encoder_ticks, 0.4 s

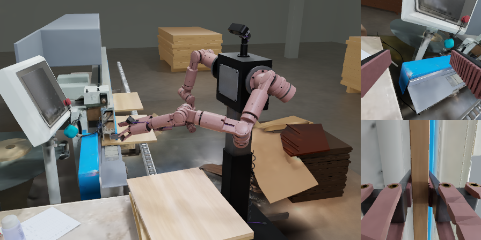R joints -87 80 88 14 -165 100 112, 378 -575 30, 100 1 3, -3 0 100, 15. L joints -128 -62 122 -83 -52 27 -15, 723 233 347, 71 -63 -32, -55 -78 30, 80. Camera 935 1679 923, -32 -88 -34, -94 34 0
1060,2958,3054,2212,167,3190,3318,15,596,1339,3432,1105,1459,2354,1881,80

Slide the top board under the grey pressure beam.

1060,2958,3054,2212,167,3190,3318,0,584,1345,3429,1112,1462,2364,1878,81
